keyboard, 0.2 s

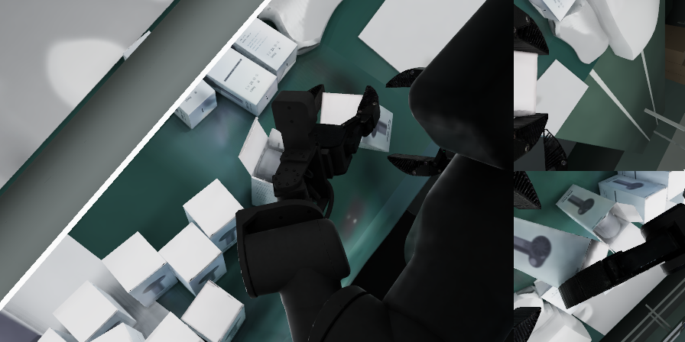R 198 1014 409, -75 59 29, -7 -51 86, 105. L 135 983 440, 36 42 83, 91 -38 -20, 68. Camera 1254, 0 95 31, 100 0 0

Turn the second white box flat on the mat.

L> r1 x4
